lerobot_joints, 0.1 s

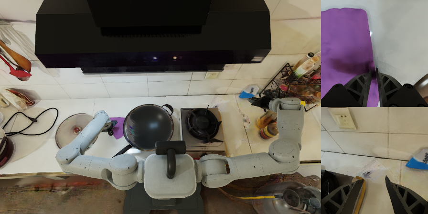R joints -99 25 72 -67 96 23 52, 462 -550 310, 64 30 -71, 26 -95 -17, 42. L joints 39 -13 -13 -95 37 -30 -55, 367 413 17, 12 7 -99, -53 84 0, 10. Camera -131 46 1276, 48 -1 -87, -1 -100 1
{"right_j1.pos": -99.5, "right_j2.pos": 24.8, "right_j3.pos": 72.1, "right_j4.pos": -66.6, "right_j5.pos": 96.1, "right_j6.pos": 23.4, "right_j7.pos": 51.6, "right_grip.pos": 51, "left_j1.pos": 39.1, "left_j2.pos": -13.0, "left_j3.pos": -12.8, "left_j4.pos": -95.3, "left_j5.pos": 37.2, "left_j6.pos": -29.9, "left_j7.pos": -55.3, "left_grip.pos": 12}

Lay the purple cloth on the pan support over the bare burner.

{"right_j1.pos": -99.5, "right_j2.pos": 24.8, "right_j3.pos": 72.1, "right_j4.pos": -66.6, "right_j5.pos": 96.0, "right_j6.pos": 23.4, "right_j7.pos": 51.6, "right_grip.pos": 51, "left_j1.pos": 39.2, "left_j2.pos": -12.8, "left_j3.pos": -12.8, "left_j4.pos": -95.6, "left_j5.pos": 37.4, "left_j6.pos": -29.7, "left_j7.pos": -55.0, "left_grip.pos": 0}
